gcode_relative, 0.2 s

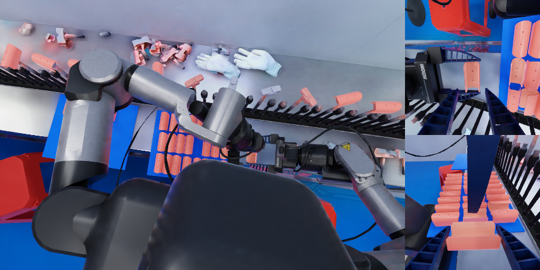R 240 -132 100, -8 91 -41, 100 9 0, 75. L 242 -109 163, -3 -42 -91, -9 91 -41, 44. Camera 122 20 864, 18 4 -98, 23 -97 0

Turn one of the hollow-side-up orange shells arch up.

T1 G91 G1 X0.3 Y-1.0 Z-0.1 A-1.5 B9.7 C-4.4 S64.8
T2 G91 G1 X-0.2 Y0.8 Z4.3 A0.0 B0.0 C0.0 S43.7
